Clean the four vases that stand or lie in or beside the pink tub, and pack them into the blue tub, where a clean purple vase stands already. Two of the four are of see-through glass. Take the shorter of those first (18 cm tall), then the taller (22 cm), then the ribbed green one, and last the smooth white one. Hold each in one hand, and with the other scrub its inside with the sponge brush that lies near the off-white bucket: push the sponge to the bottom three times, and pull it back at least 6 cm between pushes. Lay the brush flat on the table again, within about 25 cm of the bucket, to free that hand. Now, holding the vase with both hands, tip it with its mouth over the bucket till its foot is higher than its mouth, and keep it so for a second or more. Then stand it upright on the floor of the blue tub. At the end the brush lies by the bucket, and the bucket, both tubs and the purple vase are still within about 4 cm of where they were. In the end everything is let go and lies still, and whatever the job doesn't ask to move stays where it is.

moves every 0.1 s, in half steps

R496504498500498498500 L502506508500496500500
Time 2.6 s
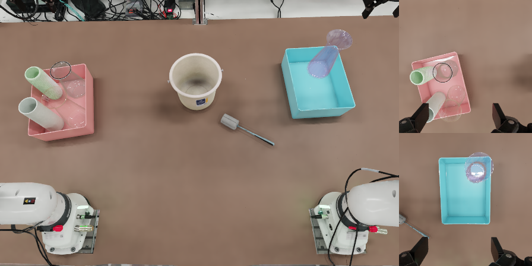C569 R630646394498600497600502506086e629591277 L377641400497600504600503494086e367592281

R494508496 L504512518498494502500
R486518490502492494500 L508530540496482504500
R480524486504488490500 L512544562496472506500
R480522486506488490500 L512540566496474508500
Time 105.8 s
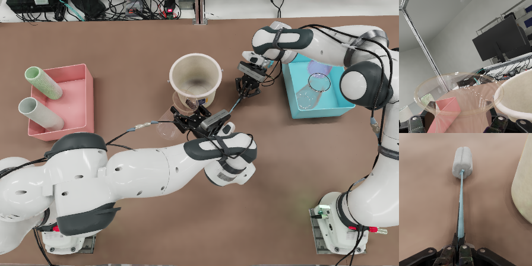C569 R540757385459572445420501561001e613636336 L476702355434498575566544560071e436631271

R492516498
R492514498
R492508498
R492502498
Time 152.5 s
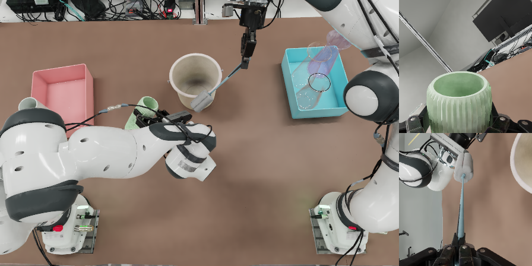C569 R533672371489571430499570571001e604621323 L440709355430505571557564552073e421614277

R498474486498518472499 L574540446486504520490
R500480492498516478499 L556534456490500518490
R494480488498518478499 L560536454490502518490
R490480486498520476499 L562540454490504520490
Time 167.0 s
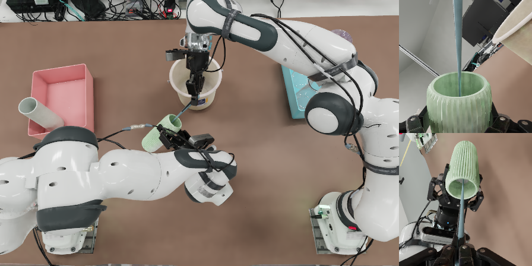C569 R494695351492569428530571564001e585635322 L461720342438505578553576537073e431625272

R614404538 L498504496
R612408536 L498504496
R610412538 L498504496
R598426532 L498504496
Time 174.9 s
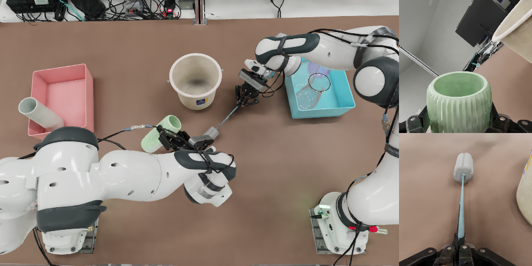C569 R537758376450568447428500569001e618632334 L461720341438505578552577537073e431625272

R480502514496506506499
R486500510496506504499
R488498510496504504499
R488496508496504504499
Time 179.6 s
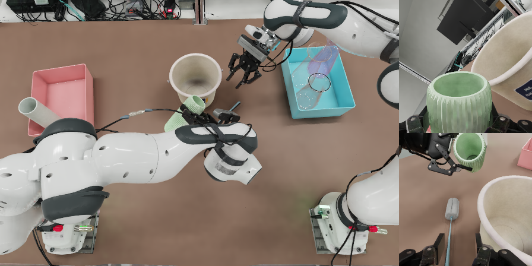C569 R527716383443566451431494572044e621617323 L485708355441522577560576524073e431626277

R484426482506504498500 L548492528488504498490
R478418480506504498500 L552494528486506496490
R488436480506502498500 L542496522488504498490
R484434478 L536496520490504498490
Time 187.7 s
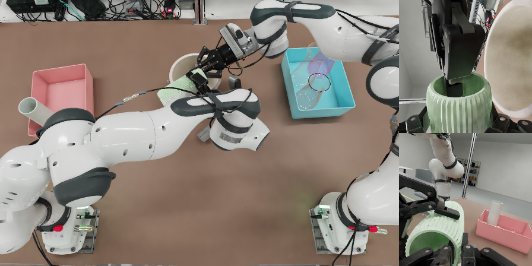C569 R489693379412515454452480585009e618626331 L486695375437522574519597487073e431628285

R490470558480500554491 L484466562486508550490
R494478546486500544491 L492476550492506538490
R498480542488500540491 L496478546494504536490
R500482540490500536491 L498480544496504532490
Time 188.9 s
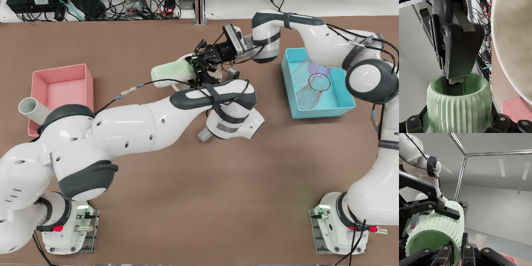C569 R485688391413476458462479590009e618649342 L482688387435512575484594471073e431630288

R508490524496500520491 L506492528504504516490
R508492520498500516491 L506494524504502512490
R508494518498500514491 L508496522506502510490
R508494516498500512491 L508496520506502508490
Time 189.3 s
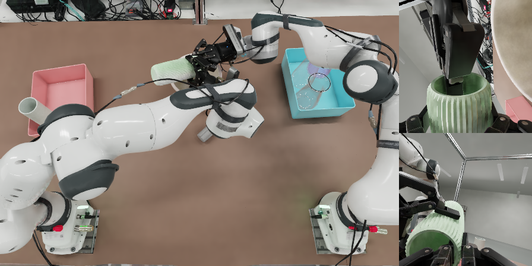C569 R485688392413473458463479590009e618652342 L482688387435511575482594470073e431630289

R508494516500500512491 L508496520506502508490
R508494516500500512491 L508496520506502508490
R508494516500500512491 L508496520506502508490
R508494514500500510491 L508496518506502508490
R508494514498500510491 L508496518506502508490
R508496514498500510491 L508498518506502508490
R508494514498500510491 L508498518506502508490
R508496514498500510491 L508498518506502508490
R508496514498500510491 L508498518506502508490
R508494514498500510491 L508498518506502508490
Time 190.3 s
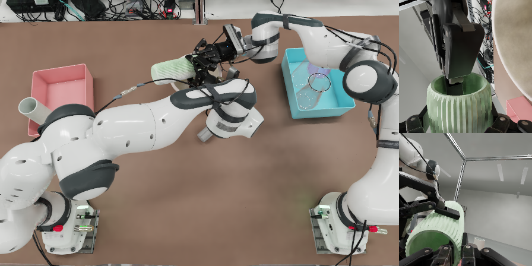C569 R485688392413473458463478590009e618652343 L482688388435510575481594470073e431630289

R508496512498500510491 L508498516506502508490
R508496510498500510491 L506498514504502506490
R506496506498500510491 L506498510
R506496504498498510491 L506498508
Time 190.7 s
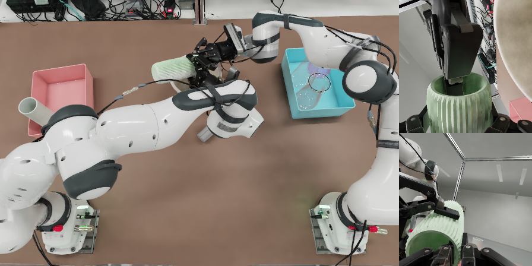C569 R486688393413472459464477591009e618652343 L482688389435508575479594472073e432632289

R506494504498498508491 L504496508
R504494502498498508491 L504496508
R504494502496498508491 L504496506
R504494502496498508491 L504498506
R504494502496498508491 L504498506
R504494502496498508491 L504498506
R504494502496498508491 L504498506
R504494502496498508491 L504496506
R504496500498498508491 L504498506
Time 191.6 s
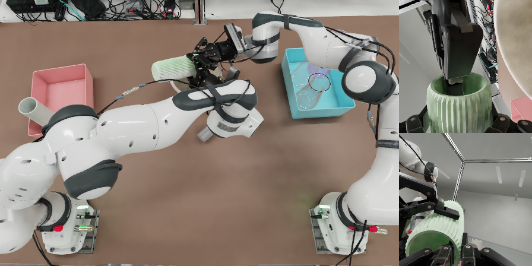C569 R486687394414471459464477591009e618654343 L482687389435508576478593471073e432632289

R504496500498498506491 L504498504
R504498498 L504500502
R504496496 L504500500504500496490
R504496496 L504500500504500494490
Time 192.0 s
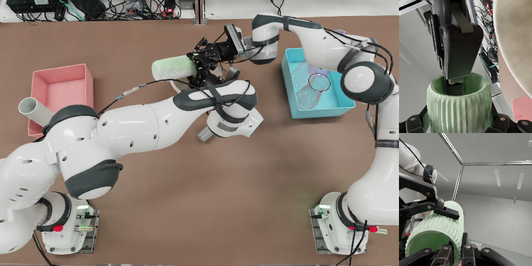C569 R486687394414468460465478591009e618656343 L482687390435507576476593471073e432632289

R504496494 L504500500504500494490
R504496494 L504500498504500494490
R504496494 L504500498504500494490
R504496494 L504500498504500494490
R504496494 L504500498504500494490
R504498494 L504500498504500494490
R504498494 L502502498504500494490
R502500494 L502502498504500494490
R500502494 L500504498504500494490
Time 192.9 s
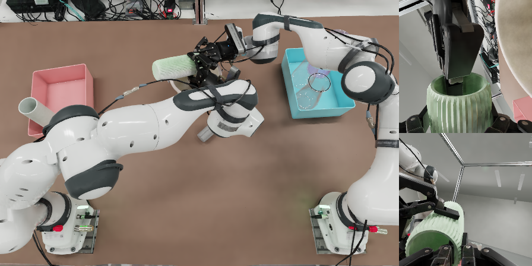C569 R486687394415468459465477591009e619655343 L483687390435507576476593471073e432633289

R500502494 L500504498504500494490
R500502494 L500504498504500494490
R498500494502498498491 L498504498504500494490
R498500494504498496491 L498502498506500492490
R494494494510498492491 L494498498512500488490
R490490494516500488491 L490496498518500486490
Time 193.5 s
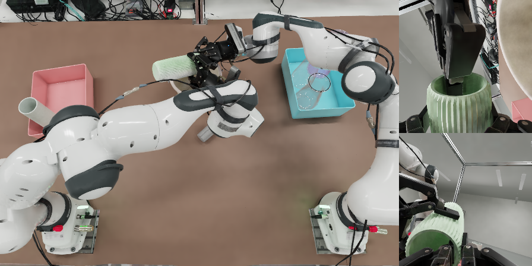C569 R486687394415469458464476590009e619655343 L483687390435506576479594474073e432633289

R484484494524500480491 L486490500526502480490
R478482494532502474491 L480488498532502478490
R474478492538504470491 L476486498538504474490
R470476490542504466491 L472482496540504472490
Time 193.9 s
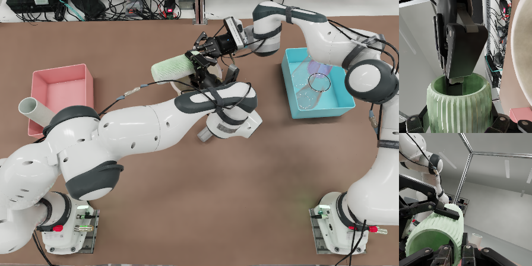C569 R485684394413482455462467586009e618650342 L482685391436501576488599488073e432633289

R468476488542504466491 L470484496540504470490
R468478488544506464491 L470484496540506470490
R468480488544506464491 L470484496540508470490
R470480488544506464491 L472484496540508470490
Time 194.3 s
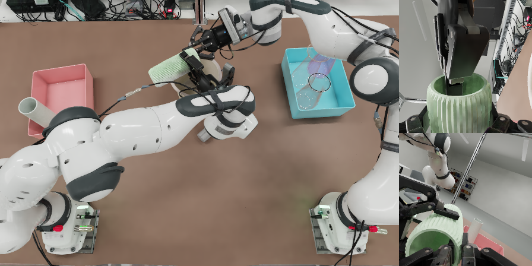C569 R482681394411501454458456580009e616641338 L479684391435495576501600508073e433633288

R470480488544506464491 L472484496538510472490
R472480490542508464491 L474482498538510472490
R474480492542508464491 L476482500538510472490
R476480494542508464491 L478482502538510472490
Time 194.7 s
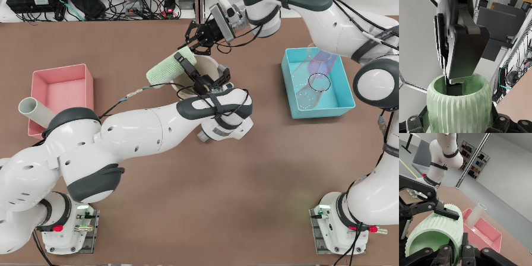C569 R478678394413526459452445568009e611630332 L475682391435487575517594531073e433633287

R478480496542508464491 L480480502538510472490
R480482496542508464491 L482480504538508472490
R482482498542508466491 L484482506538508474490
R486484500542508466491 L488482506538508476490
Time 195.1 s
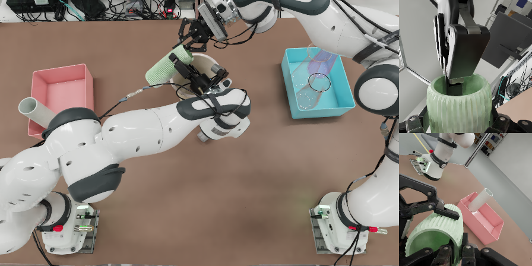C569 R474676394418546467444441557009e607623326 L472681392434482573531582548073e433633287

R490486502538508470491 L490484508534508480490
R494486502534508474491 L494484508530508482490
R498488502526508478491 L498484506524506488490
R502490502522508482491 L500486506518506490490
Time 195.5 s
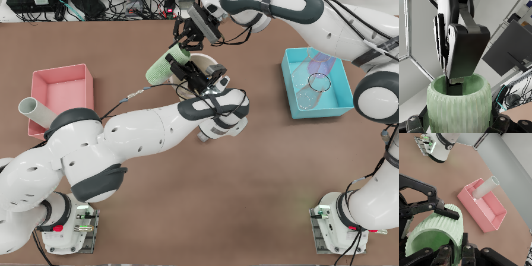C569 R472675394423559476438439549009e604620321 L471680393433478571540570559073e434634288

R506490502514506488491 L504486504510504496514
R508492504510506492491 L506486504506504498513
R510492504508506494491 L506488504504502500513
R510490506506506494491 L504492502502502500509
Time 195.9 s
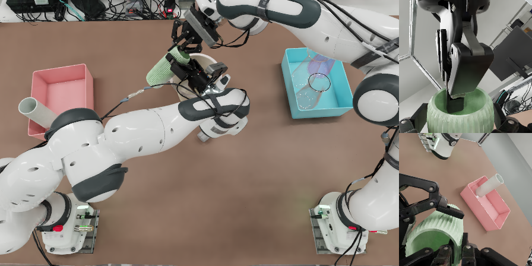C569 R471677391425562477436440547009e603619320 L472678394434476571542567561086e434634288

R512480516508508496491 L498504496
R516472524508508496491 L494510496
R518472528508510498491 L492510496
R518470528508510498491 L492510496
R516470528508510498491 L492510496
R516470528508510498491 L492510496
R516470528508510498491 L492510496
R510468536508510498491 L502514484
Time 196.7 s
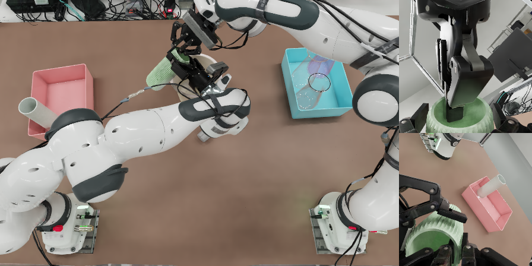C569 R471678391425562477435440547009e602619320 L472677394435475571542566562086e434635287

R504466542508510498491 L512518474
R504456558510512492491 L526524450496496500500
R502446572510514488491 L536528428496494498500
R500448566508512488491 L530524432496492496500
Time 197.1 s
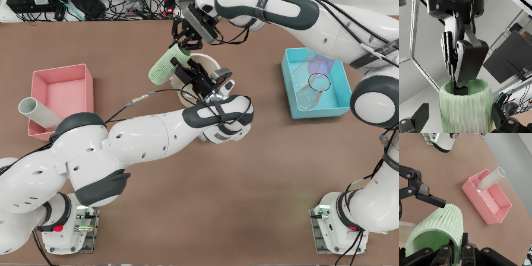C569 R472676395427566481434441547009e601619319 L476679390436474572543567561086e435636286

R524446560508514484491 L500524428494482490500
R548452558508516480491 L466522430492474482500
R566454558510518476491 L446522432492468478500
R584452548510516476491 L434520440494466474500
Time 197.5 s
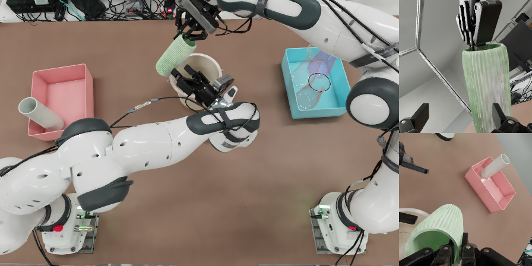C569 R478672402434574487430447548009e600618319 L475681380429478566540565565086e437638283

R594448536510516478491 L430518442496466474500
R602448526508516478491 L428518446498468474500
R584456518506514482491 L440516458496474478500
R592464510506514484491 L434516460498474478500
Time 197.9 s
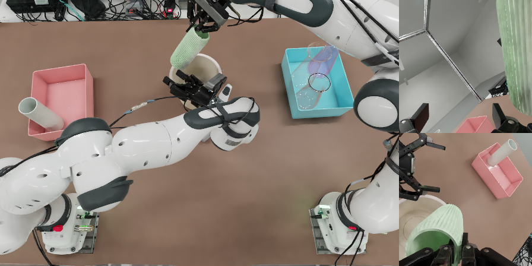C569 R488668405441580492428452549009e602615316 L468683374420483558537561570086e437638283

R598470508506512484491 L424514456498472478500
R612472508506514484491 L414514452500468476500
R596472506504512486491 L428510458500474478500
R600470504504512486491 L420510458500474480500
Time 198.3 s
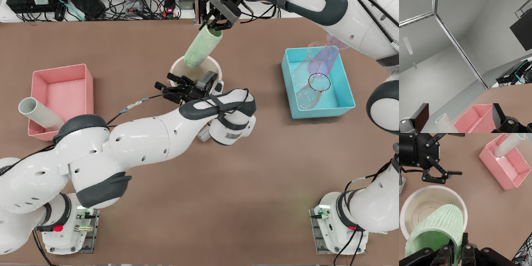C569 R500667406447585495426456551009e607609311 L459685371412489546533556576086e436637285

R604470500506512486491 L412512456502474480500
R612472500506512486491 L400516450504472480500
R596472500506510488491 L412512456502476484500
R600472496506510488491 L408510456502476486500
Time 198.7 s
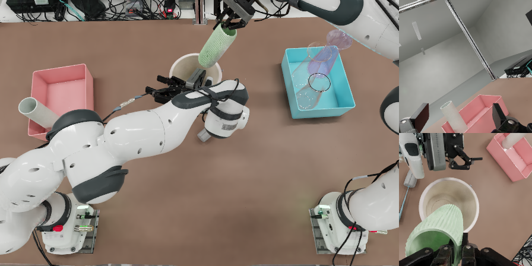C569 R512666406452588497425461554009e611605307 L450687368407493536528550582086e434634287

R604472496506510488491 L402512456504476486500
R614474494506510488491 L392514452506472484500
R596474496506508490491 L408510456504478486500
R600474494506506490491 L404510460504476486500
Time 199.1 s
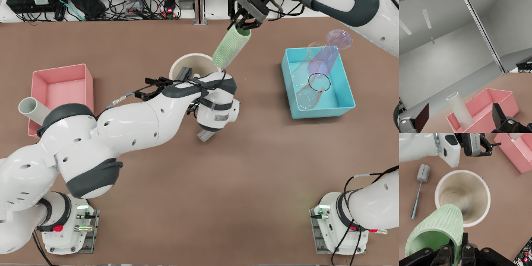C569 R524666405457590498425465556009e614601301 L439690366403496525521545587086e431631290

R604474494508506490491 L402512460506476486500
R612476494508506490491 L392518460506474484500
R596474496508504492491 L410516464504480486500
R600474492506504490491 L406518466506480486500
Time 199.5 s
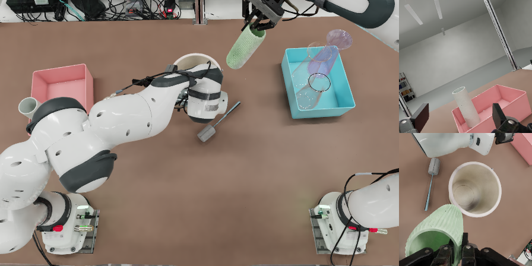C569 R536666404461592500425469558009e617598296 L428692364401498515513540591086e428627292

R602474490506504490491 L404520466508478486500
R612476488506506490491 L396524464508476484500
R594476492508504492491 L412520466506480486500
R598476490508504492491 L410522468506480486500
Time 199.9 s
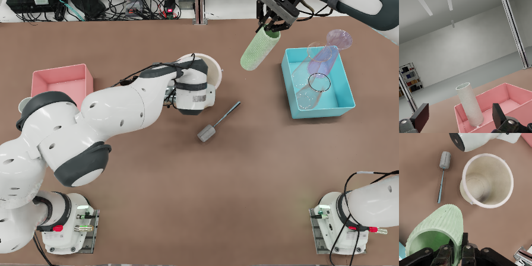C569 R547667403465594500424472559009e619596292 L418694364400499507506535593086e425625294

R600476488508504492491 L408524466508478486500
R610476486506506490491 L402528466510476484500
R594474488506504492491 L418522466508478486500
R596474488506504492491 L416524468508478486500
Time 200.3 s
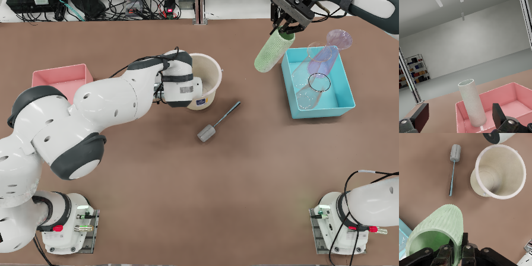C569 R560668401470595501424476561009e621594287 L405698365400502497497529596086e421623297

R600476486508504492491 L414526468510476486500
R610478484506504490491 L408530470512474486500
R592478486506504492491 L422524468508478486500
R594476484506504492491 L422526468510476486500e450464520
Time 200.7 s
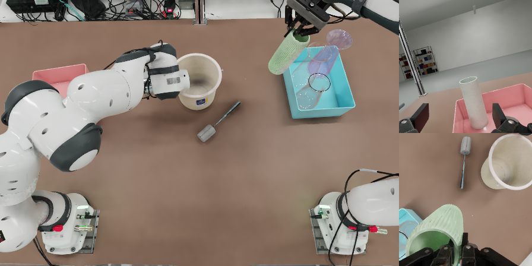C569 R572669399475597501424480562009e623593283 L394702367401504487489524596086e418622301

R596478484506504492491 L420528470510476486500
R608480482506504492491 L414532470512472486500
R592478484506504494491 L432528468510476486500
R594478484506504492491 L430528470510474488500
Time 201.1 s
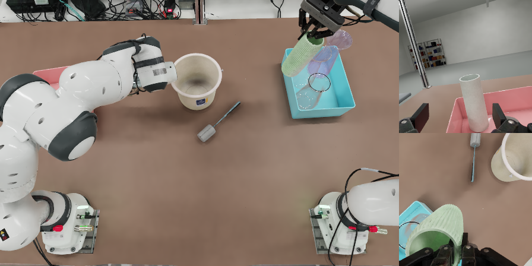C569 R584670397479598501425483564009e624592279 L383705368403507478479518596086e414622306

R596478482506504492491 L432530472512474488500
R604480478506504490491 L426534476514472488500
R588478482506502492491 L440532474512476490500
R592480480506502492491 L440534476512472492500
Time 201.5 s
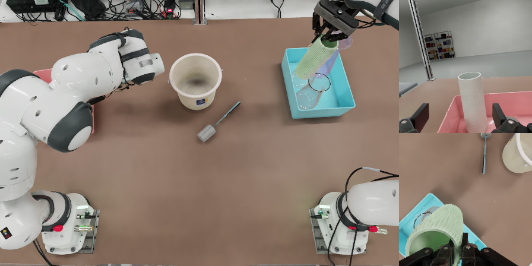C569 R595671395483599501425487565009e625591276 L374708370405511470471513595086e411622309

R594482480506504490491 L440538478512470492500
R604484478506504490491 L436544482512468492500
R588482480506504492491 L450540482510472494500
R590482480506502492491 L452542486510470494500
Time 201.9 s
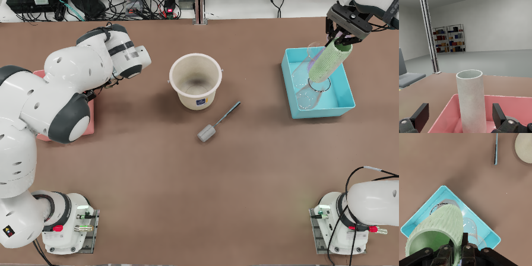C569 R608673392489599500426492567009e626591273 L362712370410515459459508591086e407623314

R592484478506502492491 L454544492510468496500
R602488476504504490491 L452546498512466496500
R586484480506502492491 L464540498510472496500
R582486480506502492491 L464542496508472496500
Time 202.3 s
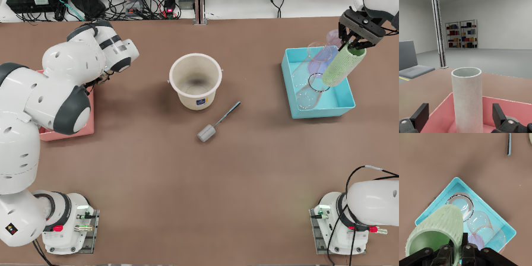C569 R619676389493600499427496569009e627591271 L353716372416517449449504586086e405626319

R572486482506502494491 L470540494508474496500
R568486484506502494491 L472538492508476496500
R564486488508500494491 L476536492506478496500
R558484490508500496491 L482534490506480496500
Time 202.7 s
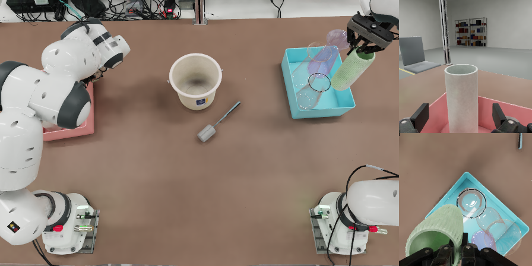C569 R627678387496600497428499570009e628590270 L346719373420518443442501582086e403630323

R546480494510500496491 L492530488504482496500
R540480498510500496491 L496526486504484496500
R536482500510500498491 L498524484504486496500
R534484500510500498491 L498524480504488496500
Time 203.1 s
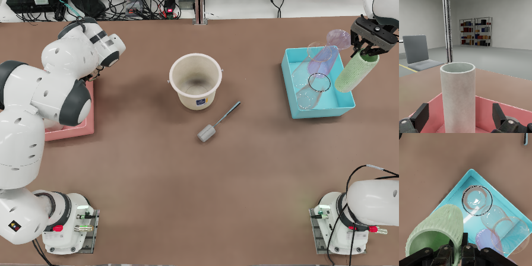C569 R630679386497600497429500570009e628590269 L343720374422518440439500579086e401632325

R534484500510498498491 L498524478504488496500
R534484500510498498491 L498524478504488496500
R532482500510498498491 L498524476502488494500
R528478502510500498491 L502522478502488494500
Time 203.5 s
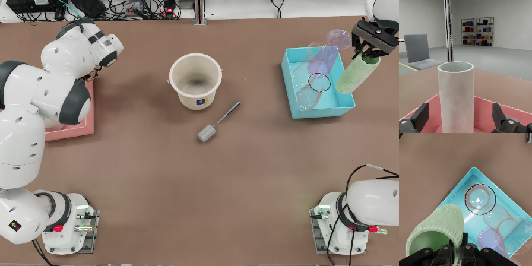C569 R632681385498600497429501570009e628590269 L341721374423518439438499578086e401633326

R526476502510500498491 L506520478502490494500e502502500
R522472504510500498491 L510518478502490494500e504502498
R522472504510498498491 L512516480502492494500
R520470504510498498491 L514514480500492496500
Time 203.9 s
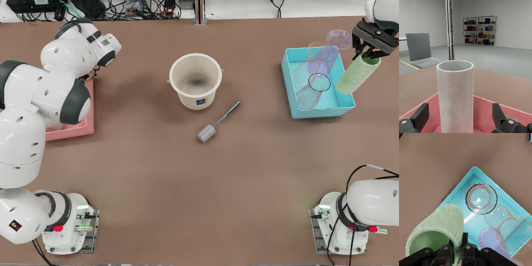C569 R633682385498600497429501570009e628590269 L340722374424519438437499577086e400633326

R520470504510498498491 L516514480500494496500
R520470504510500500491 L516514480500494496500
R520470504510500500491 L516514480500494496500
R518470504510500500491 L516514480500494496500
R518470504510500500491 L514512480500494494500
R518470504510498500491 L512510482500494496500
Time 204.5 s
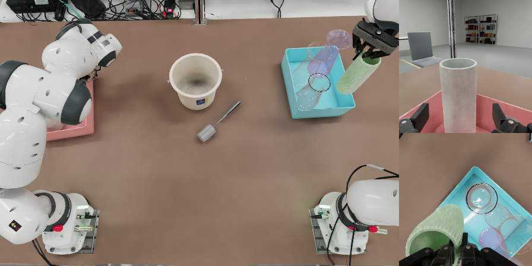C569 R633682385498600496429501570009e628590269 L341723373425520437436499577086e401633326

R518470504510498500491 L506506486
R518470504510498500491 L504504488
R518470504510500500491 L504502490
R518470504510500500491 L504502490
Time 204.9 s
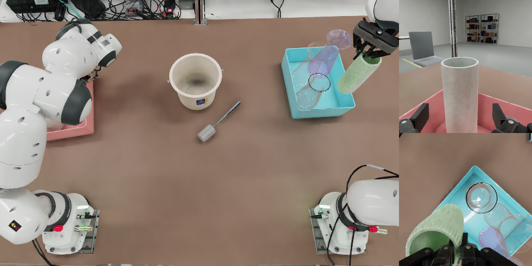C569 R633681385498600497428501570009e628590269 L342724372425521437435500576086e401633326

R516474502510500500491 L502502490
R512480502508498500491 L502502492
R510484502506498500491 L502502492
R510484502506500500491 L502502492
